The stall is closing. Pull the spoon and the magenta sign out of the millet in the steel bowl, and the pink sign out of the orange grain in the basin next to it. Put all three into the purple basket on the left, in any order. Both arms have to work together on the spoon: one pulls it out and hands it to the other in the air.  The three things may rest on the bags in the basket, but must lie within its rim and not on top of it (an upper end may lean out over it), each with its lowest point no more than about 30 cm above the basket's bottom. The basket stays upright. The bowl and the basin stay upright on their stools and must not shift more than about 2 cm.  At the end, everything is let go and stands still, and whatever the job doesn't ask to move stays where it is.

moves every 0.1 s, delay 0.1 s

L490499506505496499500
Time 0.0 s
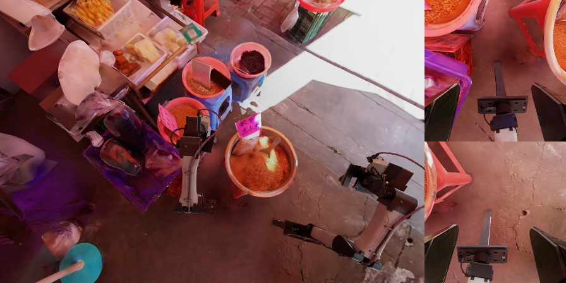C573 R664724271513588545596500473087 L492727315513590541597497476087

L481499512509492498500
L466497522517486495500
L456490529526482494500
L452483535532480492500
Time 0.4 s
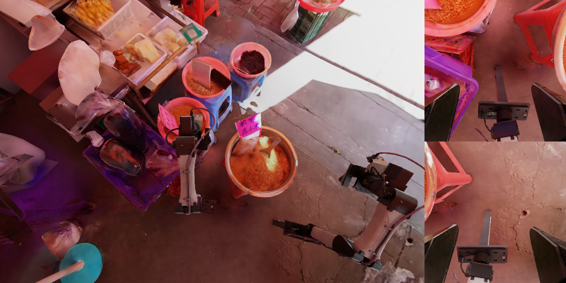C573 R664724271513588545596500473087 L481730320507587549599497491087

L454479540536481492500
L454477546538481492500
L454477548538481493500
L455473548538482493500
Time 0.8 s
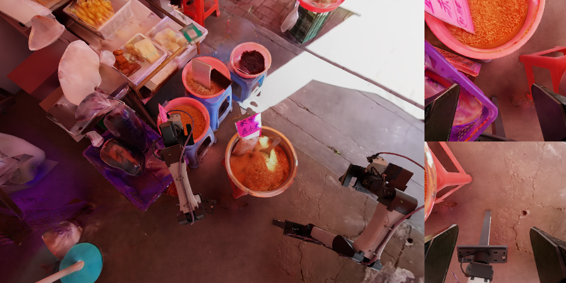C573 R664724271513588545596500473087 L463732329496571570598490515087

L455468546539482494500
L465465538535486496500
L474464531530490498500
L488463521523495500500
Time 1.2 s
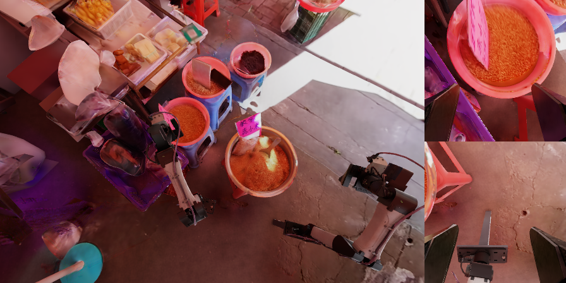C573 R664724271513588545596500473087 L450732339484553583593480531087

L496468514517499501500
L500475507512501501500
L502480504509501501500
L503483502508502500500
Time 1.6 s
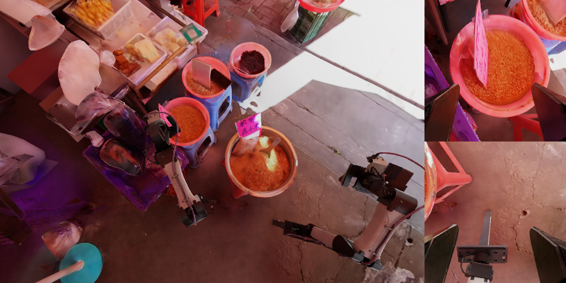C573 R664724271513588545596500473087 L448728343481545587592477531087

L503484501507502500500
L503486500506502501500
L503488500505501501500
L502492500503501501500
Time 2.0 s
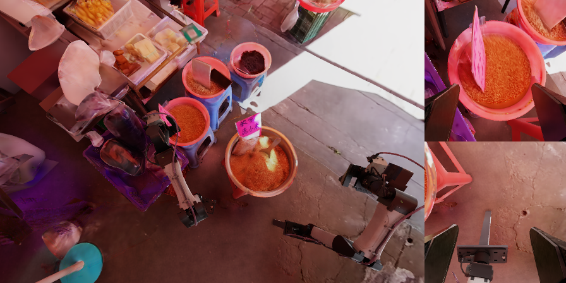C573 R664724271513588545596500473087 L449724343482540590593476529087

L501498500
hold
L499502500
L499502500
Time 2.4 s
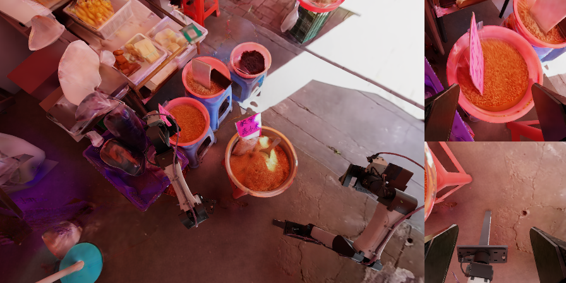C573 R664724271513588545596500473087 L449723343482539591593476528087

L499502500
L499502500
L499502500
L499502500
L499502500
L499502500
L496512501498500499500
L492522503
L485541506496500499500
L480553510495500499500
L480551523496501500500
L482544533
